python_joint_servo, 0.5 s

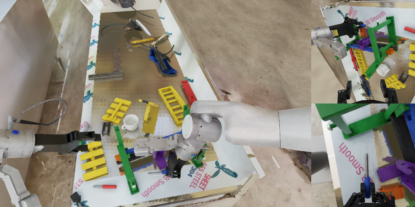R joints 119 24 -124 -98 84 44 29, 399 -16 51, 4 28 -96, 99 -11 1, 11. L joints -132 74 115 -98 -6 -58 -42, 422 204 243, 29 -72 -63, 9 68 -73, 61. Camera 121 71 694, 68 -10 -73, -15 -99 0
right.servo_j([2.081, 0.413, -2.162, -1.706, 1.474, 0.776, 0.509])
right.gripper.move(0.011)
left.servo_j([-2.303, 1.284, 2.009, -1.708, -0.098, -1.017, -0.738])
left.gripper.move(0.061)

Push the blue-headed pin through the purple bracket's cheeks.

right.servo_j([2.044, 0.416, -2.174, -1.729, 1.462, 0.751, 0.474])
right.gripper.move(0.000)
left.servo_j([-2.303, 1.284, 2.009, -1.708, -0.098, -1.018, -0.736])
